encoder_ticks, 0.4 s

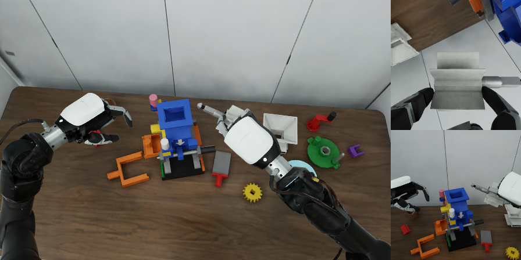R joints -42 -51 29 -30 -64 -5 21, 472 -129 281, 78 2 -62, 25 90 35, 62, tips -11 115 183, -8 196 178, -16 123 108, -30 128 112, -51 130 118. L joints -38 39 3 -23 15 15 -59, 438 158 279, -10 -57 -81, 67 -64 37, 36, tips 48 133 169, 45 187 164, 39 129 100, 54 131 101, 76 130 103. Camera 102 -56 1005, 44 4 -90, 8 -100 0
1572,1463,2382,1704,1318,1991,2289,62,-11,115,183,-8,196,178,-16,123,108,-30,128,112,-51,130,118,1613,2497,2080,1782,2215,2217,1374,36,48,133,169,45,187,164,39,129,100,54,131,101,76,130,103

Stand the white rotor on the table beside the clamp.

1598,1455,2369,1652,1371,1965,2190,15,-12,115,183,-8,195,178,-16,123,108,-30,128,112,-51,130,118,1681,2513,2110,1776,2064,2210,1399,32,48,133,169,45,188,164,39,129,100,54,131,101,76,130,103
